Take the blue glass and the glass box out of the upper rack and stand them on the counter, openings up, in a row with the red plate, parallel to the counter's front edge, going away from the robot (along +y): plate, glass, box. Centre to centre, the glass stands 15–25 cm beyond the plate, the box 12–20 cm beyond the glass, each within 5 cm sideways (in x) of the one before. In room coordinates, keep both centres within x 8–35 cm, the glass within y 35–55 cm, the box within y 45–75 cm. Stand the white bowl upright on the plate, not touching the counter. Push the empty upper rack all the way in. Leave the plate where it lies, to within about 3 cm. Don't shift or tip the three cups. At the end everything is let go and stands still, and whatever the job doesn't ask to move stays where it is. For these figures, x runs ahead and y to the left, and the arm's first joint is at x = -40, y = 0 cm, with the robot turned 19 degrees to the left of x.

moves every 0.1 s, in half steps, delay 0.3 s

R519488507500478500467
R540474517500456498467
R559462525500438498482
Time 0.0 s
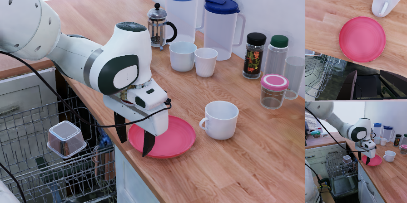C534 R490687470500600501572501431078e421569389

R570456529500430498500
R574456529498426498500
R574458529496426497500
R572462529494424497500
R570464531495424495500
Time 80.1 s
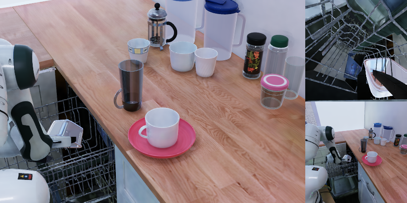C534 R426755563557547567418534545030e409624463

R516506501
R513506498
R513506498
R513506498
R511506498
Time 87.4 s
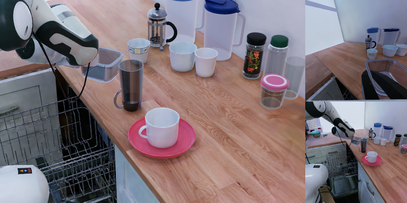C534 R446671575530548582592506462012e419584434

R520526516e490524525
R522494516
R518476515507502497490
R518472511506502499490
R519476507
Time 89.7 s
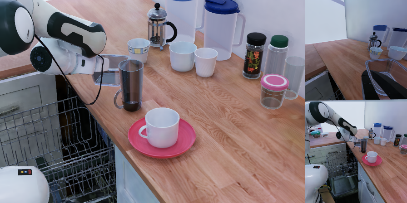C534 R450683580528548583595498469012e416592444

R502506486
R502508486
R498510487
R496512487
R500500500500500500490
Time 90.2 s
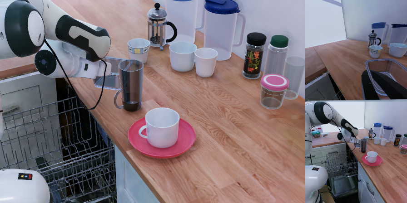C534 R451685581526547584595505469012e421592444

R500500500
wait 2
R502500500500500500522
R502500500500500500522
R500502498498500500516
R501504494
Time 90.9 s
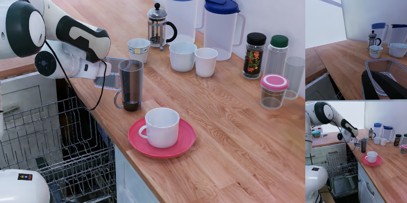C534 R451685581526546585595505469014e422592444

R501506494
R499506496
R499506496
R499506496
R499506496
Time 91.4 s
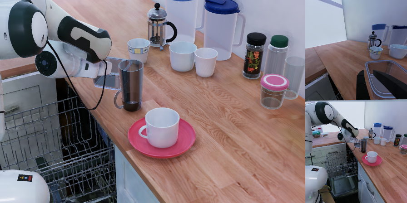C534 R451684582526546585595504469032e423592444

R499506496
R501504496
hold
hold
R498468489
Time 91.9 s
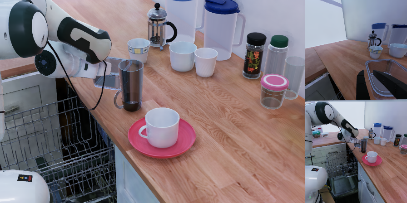C534 R450684581526547585595504469032e423592444

R495434481
R483416469505510509500
R471408458509520516500
R443432441515536531500
R422460427519550542500
R413480417524562549500e450446414
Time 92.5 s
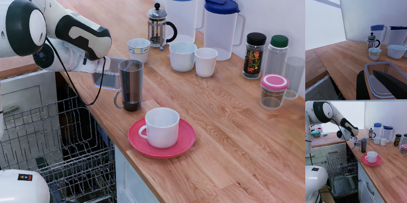C534 R450677580527547584594507466032e422589441

R412490411525568551500e463450414
R415492408525570551500
R419488408527572554500
R424488411529572556500
R428488416533570557500
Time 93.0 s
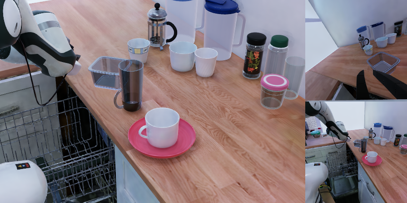C534 R435670570541547578570538440032e415580428

R427496422538568558500
R426502426543568556500
R428512428545570555500
R427516432547570553500
R428518436550570552500
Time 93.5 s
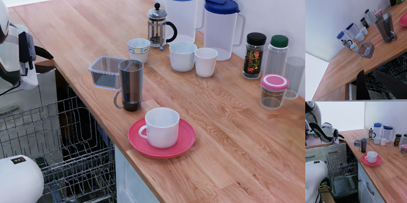C534 R419671556555553564519567428032e412576420

R428520438552568550500
R429522443552568550500
R429524445552570548500
R428528449552570548500
R426530450552572548500
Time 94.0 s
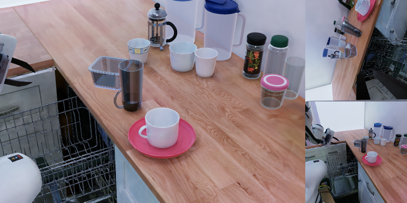C534 R404677542561559553464580453032e408576417

R421542453553572546500
R419550455553572544500
R416566461554570540500e445526525
R415578464552570538500e436534531
R412598470551568535500
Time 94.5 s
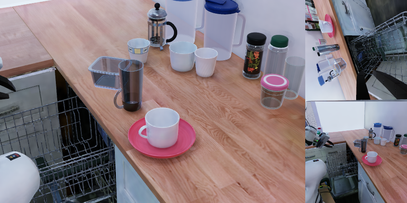C534 R390684530560567543426567500032e403576416

R413612476549568533500
R409624484549568531500
R401634486549568531500
R397638488551566532500
R395638487552564530500
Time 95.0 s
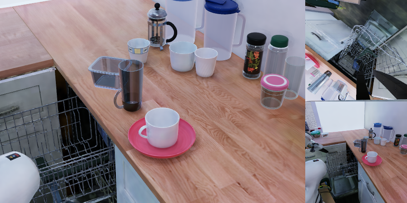C534 R375702518559572536422539549032e393581420

R417646497542552524500
R440652508535542518500e414608548
R473664524525526510500e427618558
R496674534517516505500
R504628537512508502500
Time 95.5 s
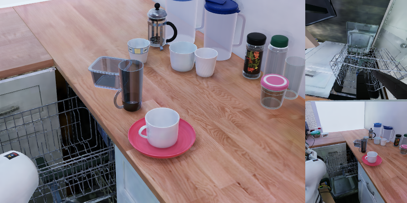C534 R359728510558576531443509582032e377595426

R500576536510504500500
R490530533513502498500
R483500527512502500500
R484492522512500500500
R491494517510500500500
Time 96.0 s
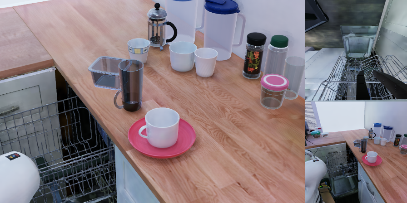C534 R359753511558576529451504587032e368611434

R496496513509500497500
R500498510507498497500
R501500506505498497500
R503502505
R502502502
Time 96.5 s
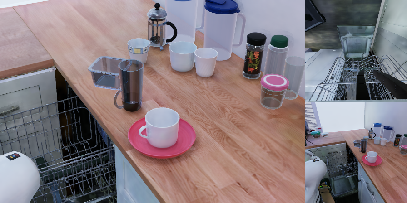C534 R357752513557576531451500587032e367612434

hold
hold
hold
hold
hold
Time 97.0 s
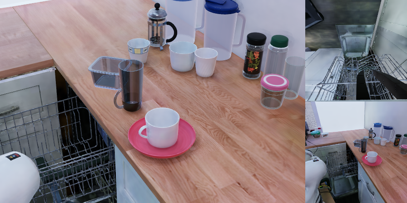C534 R357752514558575533451500587032e367612434

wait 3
R515500507500500500468
R528500515500500500468
R541500522500500500483
R548502525
R553504524
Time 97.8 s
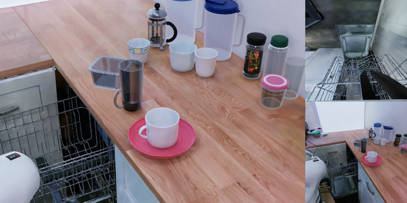C534 R357752514558574533451500587009e367613435

R553506524
R566506528
R584502539498500502500
R597498546
R609496552498500498500
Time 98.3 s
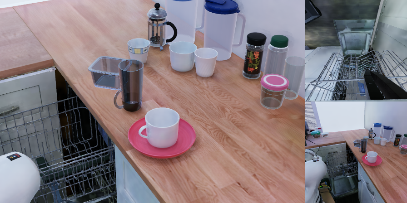C534 R364752519559573534451499587000e368613436

R611496552
R607494550
R605494549
R603494549496498499500
R599494546
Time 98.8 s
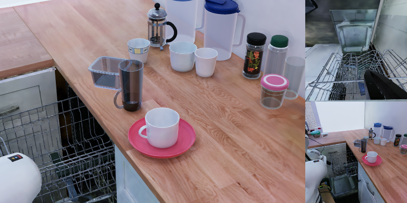C534 R378753527560572534452499588000e372614440

R601494549498498498500e543500532
R603494551
R601494550
R604494555500500498500
R606492557
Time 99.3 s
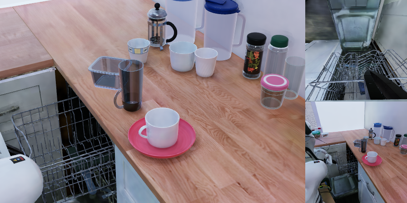C534 R393753535561571535451499587000e377615445

R602492557
R603492559
R603492559499498496500
R601492559
R605492561
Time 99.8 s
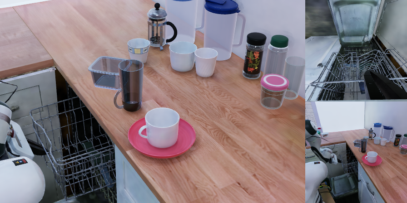C534 R408753543562571535452499588000e383617450

R605492561501498496500
R603492561
R605492561
R605492561
R599492558500496498500
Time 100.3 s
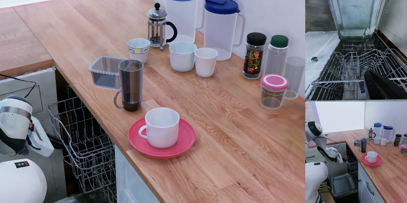C534 R424753551563569535452500588000e389621455

R579492547
R570492543
R560492537
R555492534
R545492530
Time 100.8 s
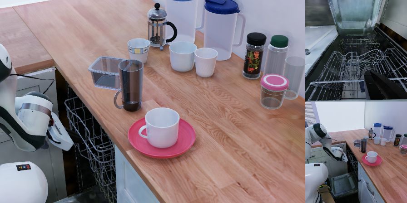C534 R438753559564568535452500588000e395625460

R544492528
R540492527
R538492525
R538492525
R538492525
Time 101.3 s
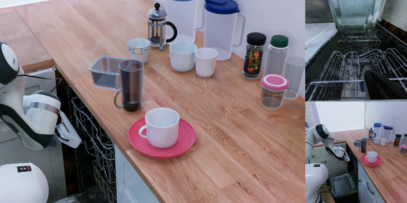C534 R444753563565568535452501588000e398627462

R538492525
R536492525
R531492522
R525492519
R522492516
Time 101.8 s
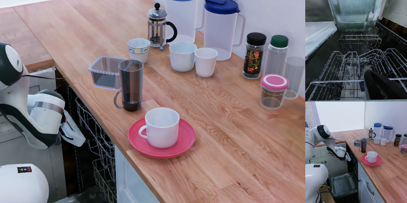C534 R447753564565568535452501588000e400628462

R520492516
R518492513
R514492511
R509492508
R501492504
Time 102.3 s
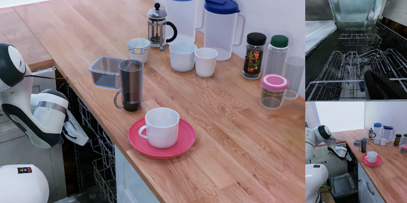C534 R449753566564568535451501587000e401629463

R498492502
R496494499
R496496497
R496496497
R496496497
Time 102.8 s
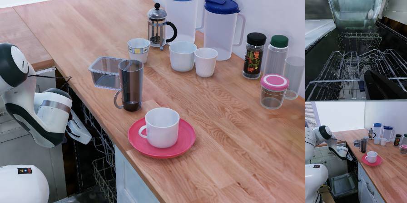C534 R451753567563568536450500587000e403629463

R502496500
R508496501
R512496502
R515496505
R521498508500502498500
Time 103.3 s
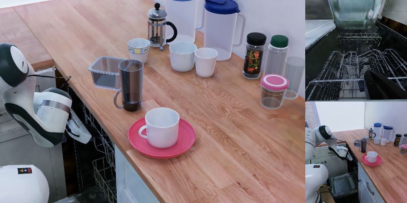C534 R451753568563569536450500587000e403629463

R523498508
R525500510
R528500511
R527502511
R528502513
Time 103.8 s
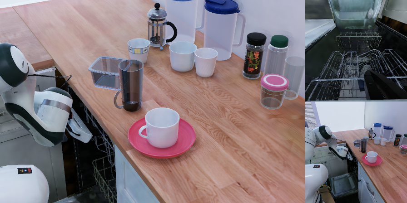C534 R452752568564568536450500587000e403629463

R528502513
R525504510
R528504513
R534502516
R536502517
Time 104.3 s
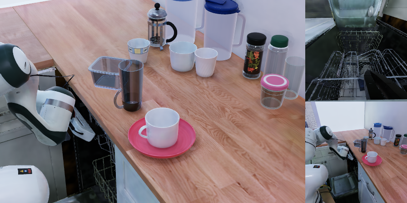C534 R454752569564568536450501587000e404630464

R539502519502504500500
R545500520
R500500500500500500500
R500500500
hold
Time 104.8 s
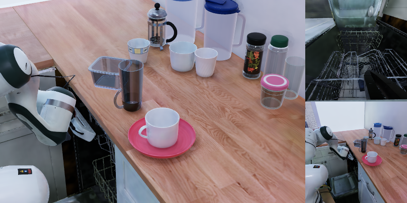C534 R454752570564568536451501587000e404630464

hold
R474492485500500500540
R450484471500500500540
R427478454500500500528
R438484450500502500508
R425472422
R416458402
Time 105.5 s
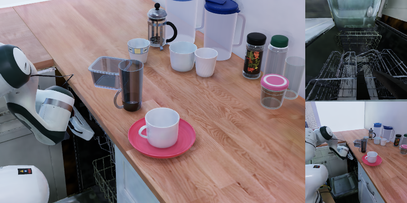C534 R452751571564568537450500587036e403630463

R405440383
R397424374
R426444393
R428442390
R428442390
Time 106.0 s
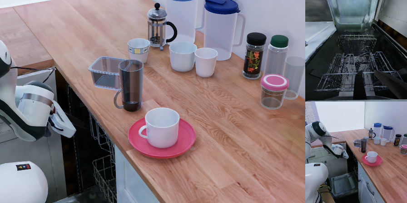C534 R437742564565567537450500587040e395620457

R447460409
R464478429e513442462
R483496448e516464478
R497510461
R496514467
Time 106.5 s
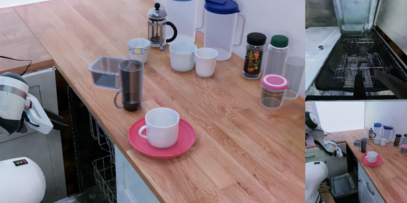C534 R423729552565567536451500587040e390605447

R495514471
R492512476
R493504484
R495498493
hold
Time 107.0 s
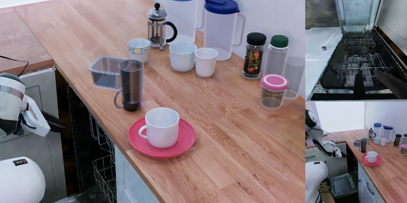C534 R423729547565567536451501587040e391602445

hold
hold
R502504500
R502504500
R502504502
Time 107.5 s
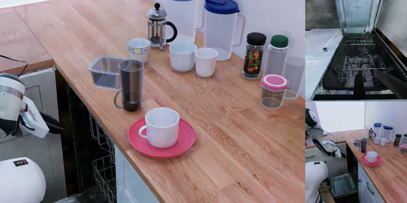C534 R422729546564568536451500587040e392600444

R502504502
R500504502
R500504502
R499504504
R499504504
R499504504
R499504504
R499502504
R499502504
R499500504
R499500506
R499500506
R499498506
R499500504
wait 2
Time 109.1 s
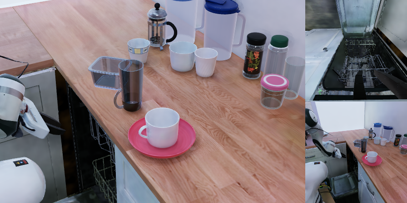C534 R422730545564568536451501587040e392601445

hold
hold
hold
hold
hold
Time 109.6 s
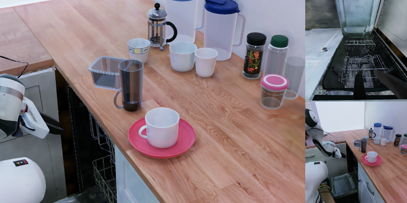C534 R422730546564568536451501587040e392601445

hold
hold
hold
hold
hold
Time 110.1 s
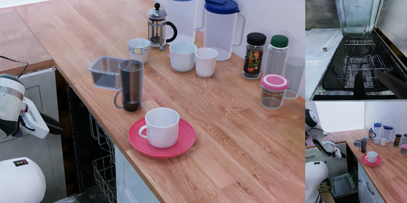C534 R422730546564568536451500587040e392601445

hold
hold
hold
hold
hold
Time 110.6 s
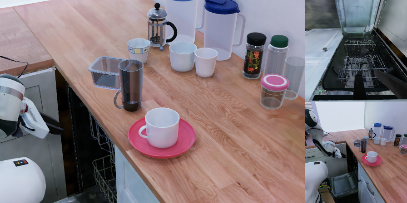C534 R422730546564568536451500587040e392601445

done
